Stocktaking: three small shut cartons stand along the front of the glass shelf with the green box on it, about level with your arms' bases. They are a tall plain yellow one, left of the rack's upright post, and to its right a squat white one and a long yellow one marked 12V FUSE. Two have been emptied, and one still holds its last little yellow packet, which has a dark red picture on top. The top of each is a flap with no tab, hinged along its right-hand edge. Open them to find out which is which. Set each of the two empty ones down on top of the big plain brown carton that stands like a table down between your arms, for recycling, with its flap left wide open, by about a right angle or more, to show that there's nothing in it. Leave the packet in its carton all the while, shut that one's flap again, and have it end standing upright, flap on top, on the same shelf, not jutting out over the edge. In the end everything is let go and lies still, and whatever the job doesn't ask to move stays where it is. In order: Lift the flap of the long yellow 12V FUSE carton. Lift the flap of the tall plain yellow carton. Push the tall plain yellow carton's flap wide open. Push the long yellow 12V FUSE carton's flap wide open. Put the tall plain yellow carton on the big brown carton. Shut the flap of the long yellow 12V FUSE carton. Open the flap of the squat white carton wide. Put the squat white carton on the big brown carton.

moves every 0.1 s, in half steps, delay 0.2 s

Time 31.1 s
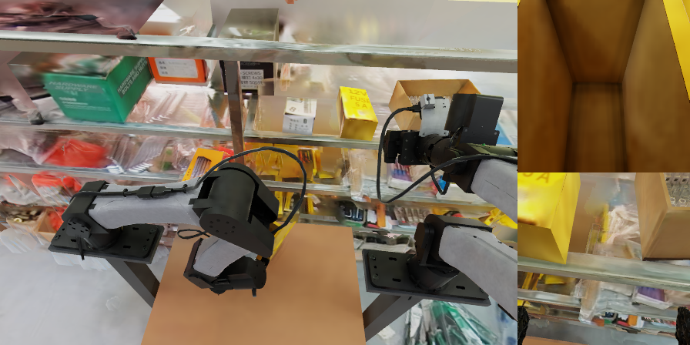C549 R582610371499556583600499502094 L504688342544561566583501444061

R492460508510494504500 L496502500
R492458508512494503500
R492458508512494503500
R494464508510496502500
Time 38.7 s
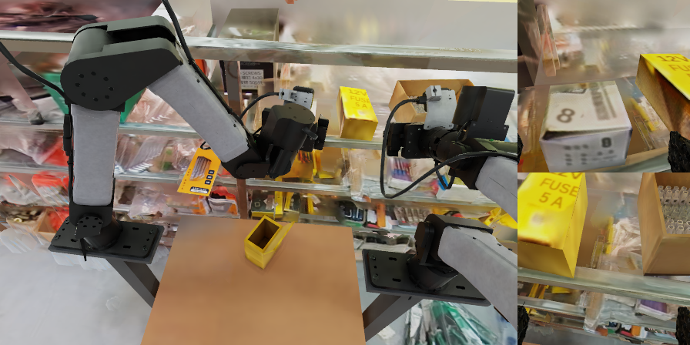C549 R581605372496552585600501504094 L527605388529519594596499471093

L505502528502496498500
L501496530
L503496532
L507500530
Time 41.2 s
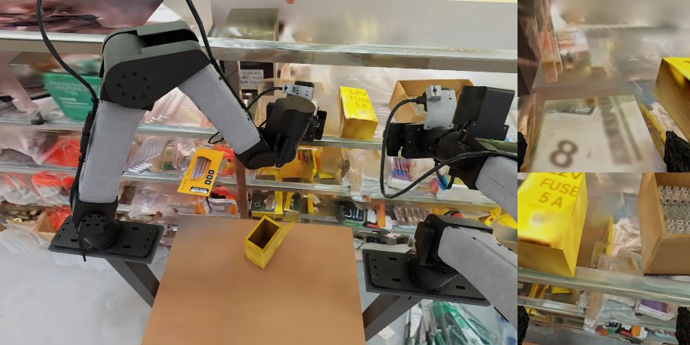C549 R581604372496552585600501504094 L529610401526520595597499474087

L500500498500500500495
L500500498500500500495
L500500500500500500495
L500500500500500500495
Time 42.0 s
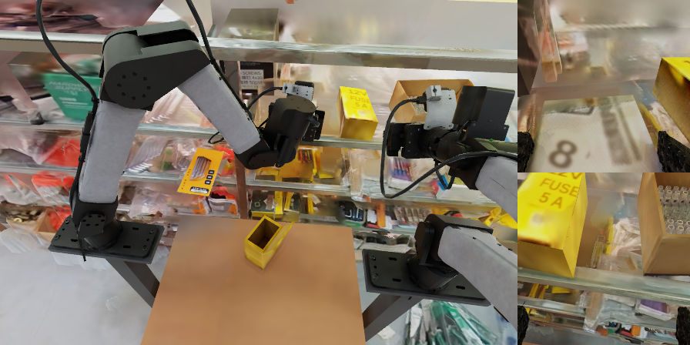C549 R581604372496552585600501504094 L529610401526520595597499474079

hold
hold
L498500500501500514500
L498502500503500528500
L498498500506500542500
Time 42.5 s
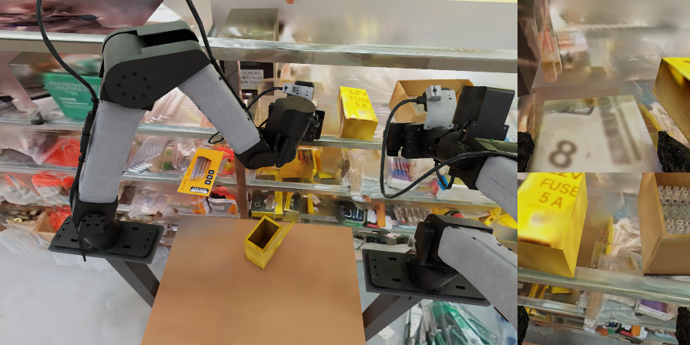C549 R581604372496552585600501504094 L529610401526520595597499474079

L496496498506498552500
L494494498506496556500
L492494496507496558500
L490494498509496558500
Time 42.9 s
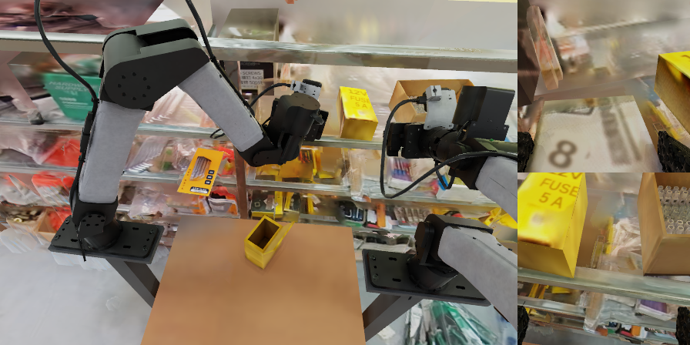C549 R581604372496552585600500504094 L531609401525520595595513473079

L488492499509496560500
L488492497509494560500
L490492496509494560500
L490492496509494560500
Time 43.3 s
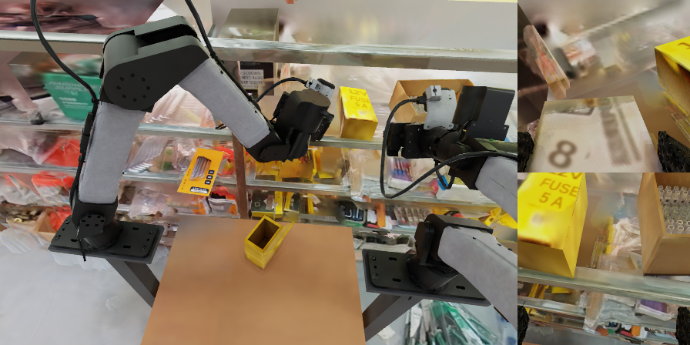C549 R581604372496552585600501504094 L532607401521520596590534473079

L492494496509494558500
L496494494509494558500
L498496494508496556500
L504500492506496548500
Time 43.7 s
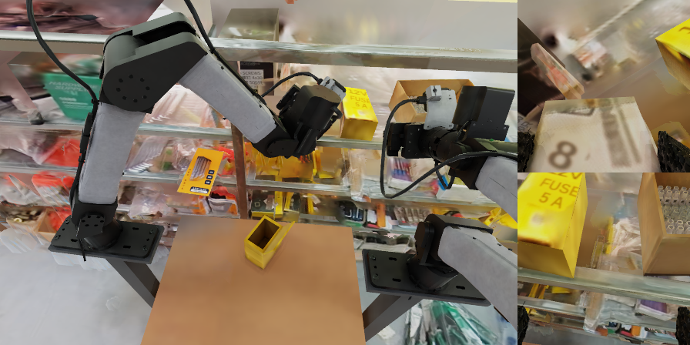C549 R581604372496552585600500504094 L532605402515520597579556476079

L504500492506496540500
L504500492505496532500
L500502492503496522500
L498504492503496514500
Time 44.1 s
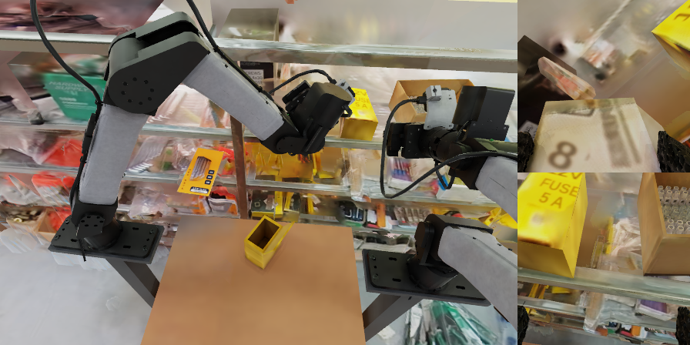C549 R581604372496552585600500504094 L533604402511519597567571478079

L496504492500498510500
L496504492500498508500
L496504492500496508500
L496504492500496506500
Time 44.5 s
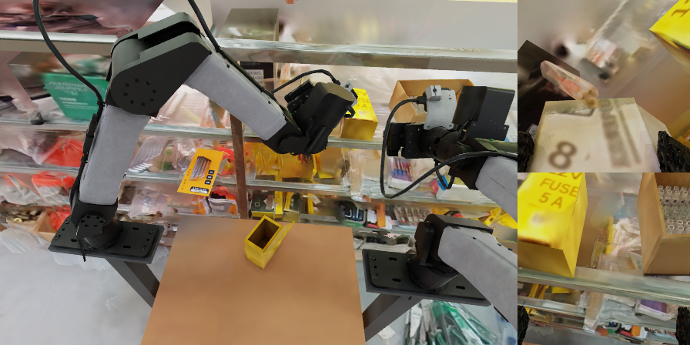C549 R581604372496552585600500504094 L534604402510519598563575479079

L496504494500498506500
L498504496
hold
hold
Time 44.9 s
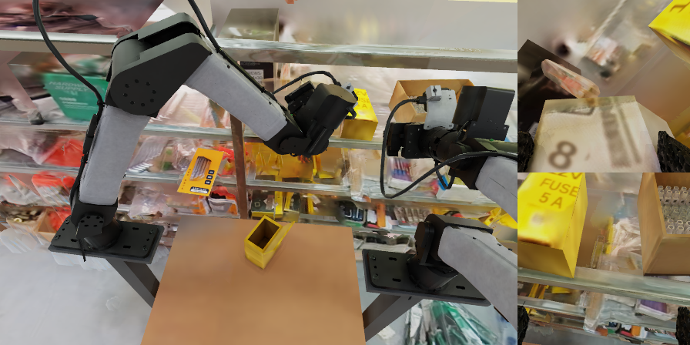C549 R581604372496552585600500504094 L533604401509519598561576479079

hold
hold
L500502500500500500515
L500502500500500500515
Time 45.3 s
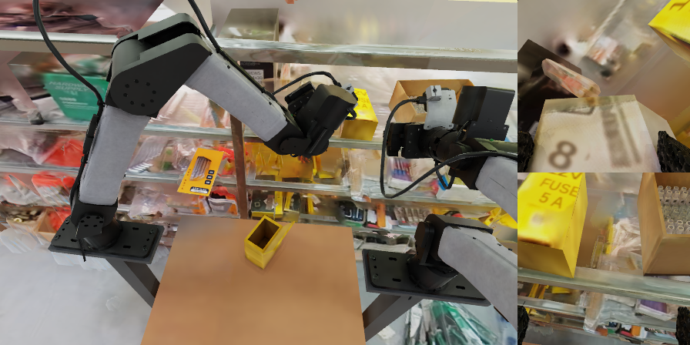C549 R581604372496552585600500504094 L533604401509519598561577480079

L500500500500500500509
hold
hold
hold
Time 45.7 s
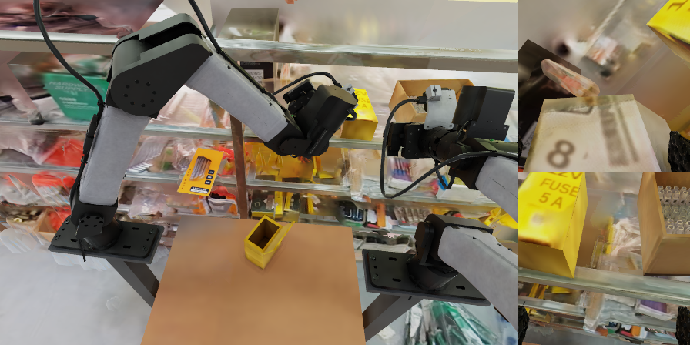C549 R581604372496552585600500504094 L533604400509519598561577479093

L496492502503496486500
L494482502509494472500
L494482502508492462500
L492488500508492456500
L486506499500496450500
L480520499494498444500
L480522501489500438500
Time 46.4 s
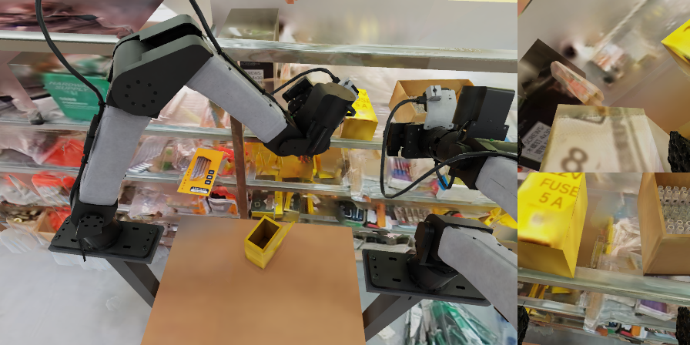C549 R581604372496552585600500504094 L534601401508515599571569484093

L482516505487502433500
L486508505487502431500
L486504507487502431500
L504510506492502456493
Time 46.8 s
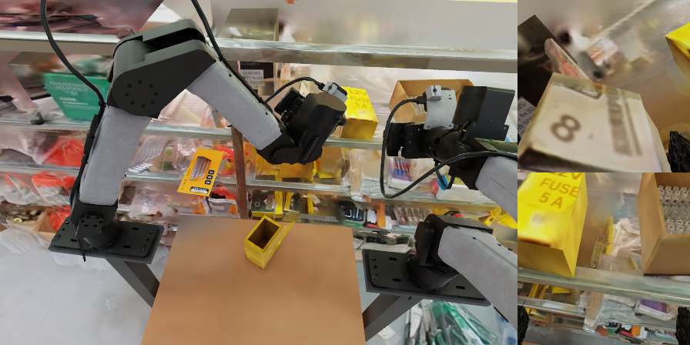C549 R581604372496552585600500504094 L531607400509517598584552484093

L524518501497502480493
L532504499504504506486
L536490498507506524489
L530470495510504538482
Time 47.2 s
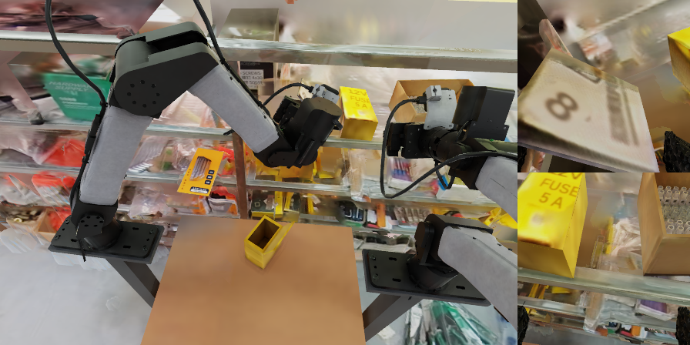C549 R581604372496552585600500504094 L531610400510519598591539483085

L528460493512502546487
L524470493512502553478
L518482493513500559484
L514494495510500556487
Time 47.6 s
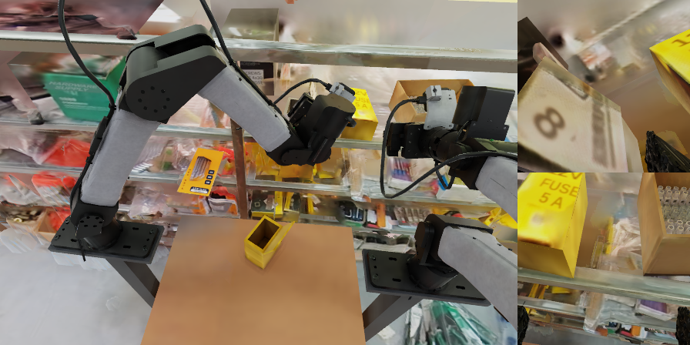C549 R581604372496552585600500504094 L537606400510515598584552484061

L512496495508500548495
L512496497506500540493
L512496497506500536495
L514500495505502530500
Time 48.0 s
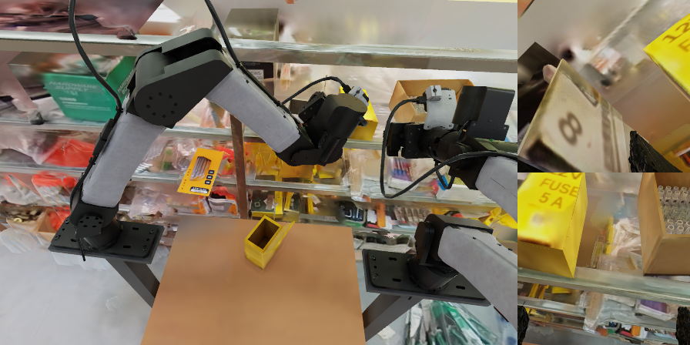C549 R581604372496552585600500504094 L539604399506512599569571487044

L516506495505502526500
L512506495503502516500
L508502498502502508500
L493502476491498488505
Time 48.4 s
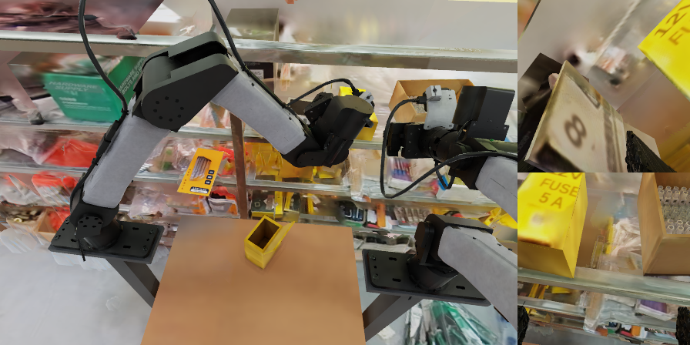C549 R581604372496552585600500504094 L541604399505510599557581489041

L484508453483494471505
L477506439476492457509
L473488437474490447507
L464476464473486439512
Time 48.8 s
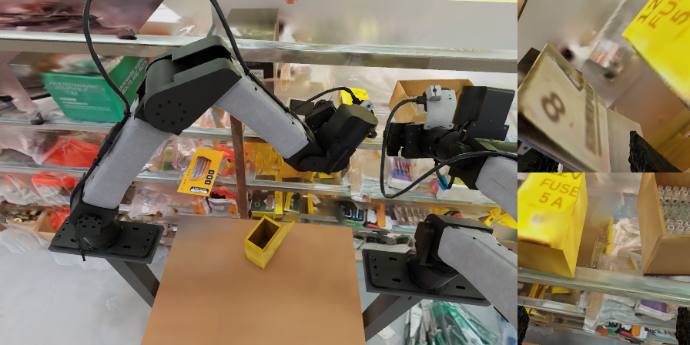C549 R581604372496552585600500504094 L541609395504515599557581485047

L459478486471484435509
L458494498469486437514
L460506500465490437510
L456516502463490440513
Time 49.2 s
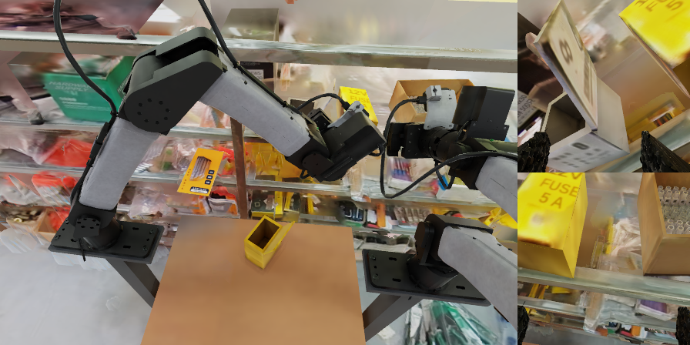C549 R581604372496552585600500504094 L538610388504525597575563481062

L452520506463490442509
L456520506463490444513
L464514504468490447509
L472506501472492453505
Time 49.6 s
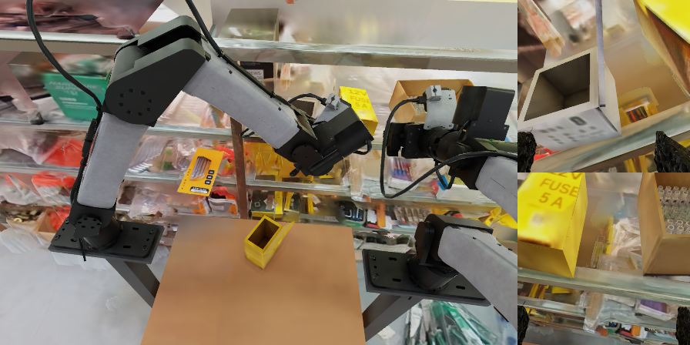C549 R581604372496552585600500504094 L533614387507537592589539477078

L478500501476494461509
L478498503480494465509
L478494505482494467505
L478492505485494469500
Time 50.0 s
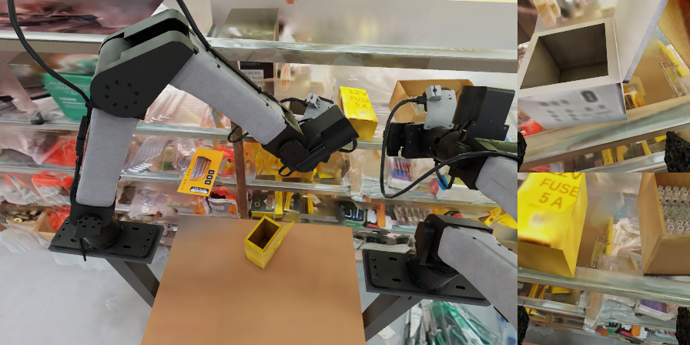C549 R581604372496552585600500504094 L530618387510546588595522477091

L480488505485494469500
L488482505489496470500
L494478506493498476500
L496478506495498480500
